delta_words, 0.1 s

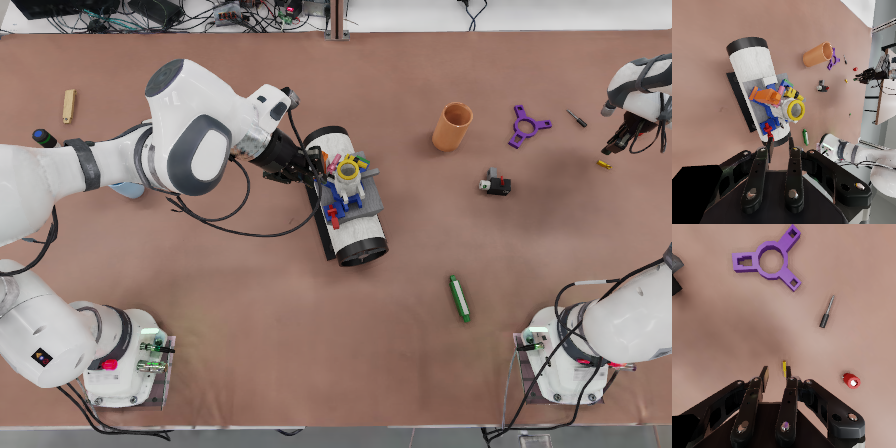R 745 946 581, 3 100 -1, 61 -1 79, 29. L -43 722 367, 53 85 1, 85 -53 2, 25. Camera 1038, 0 94 35, 100 0 0

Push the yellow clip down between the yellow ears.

R right 15 down 11 near 2 tipnear 1 ccw 3 close 1 L right 0 tipaway 0 open 1
